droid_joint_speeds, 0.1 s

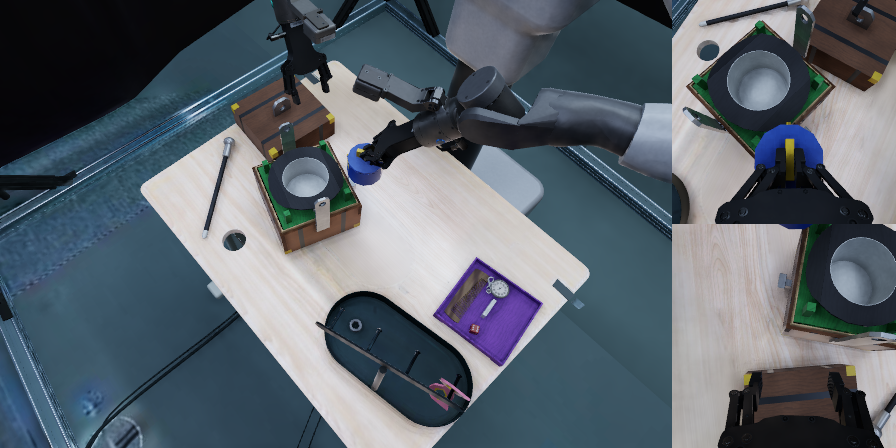R joints 77 77 -95 -120 37 30 40, 335 -179 179, 17 50 -85, 98 -15 11, 61. L joints -82 53 99 -121 -83 39 7, 370 16 207, 28 -57 -77, -90 -43 -1, 8. Camera 731 332 879, -30 -33 -90, -74 67 0

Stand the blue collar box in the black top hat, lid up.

[-0.01, 0.06, -0.07, 0.38, -0.11, -0.33, 0.35, 0.14, 0.14, -0.54, -0.24, 0.33, -0.61, 0.05, 0.83, 1.00]
